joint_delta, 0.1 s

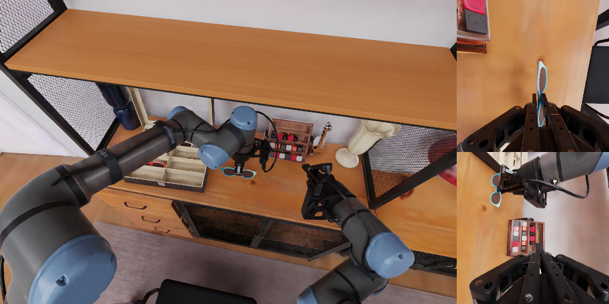R joints -50 -98 -132 24 77 -74, 574 -246 265, 81 39 -44, 47 3 88, 0. L joints -120 -139 -57 -74 90 56, 625 -37 84, 0 0 -100, -100 -5 0, 11. Camera 217 -73 855, 52 10 -85, 19 -98 0

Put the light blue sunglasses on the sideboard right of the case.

R500500500500500500499 L500495494511500500490
